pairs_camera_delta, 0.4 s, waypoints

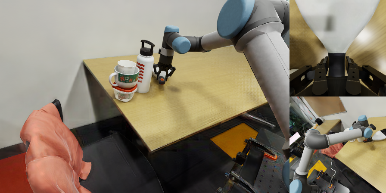R 104 -110 1084, -13 83 54, 99 15 1, 34. Camera 530, 13 -83 -54

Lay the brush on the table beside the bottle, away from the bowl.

position x=-1 y=+5 z=+1 rotation rx=-0.3 ry=+0.0 rz=-0.2 grip=-34
